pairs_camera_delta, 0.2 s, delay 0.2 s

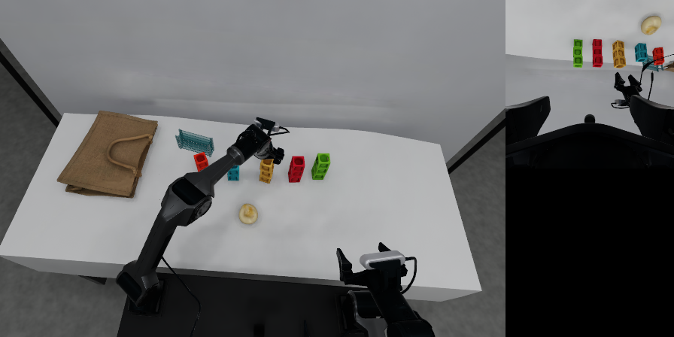R 268 205 764, -13 -50 86, -99 10 -9, 100. L 42 -50 1087, 13 14 98, -94 -30 17, 80. Camera 1101, 2 -50 -86

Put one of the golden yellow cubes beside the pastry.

L: position x=+9 y=+2 z=+14 rotation rx=-0.3 ry=-0.1 rz=-0.4 grip=+1
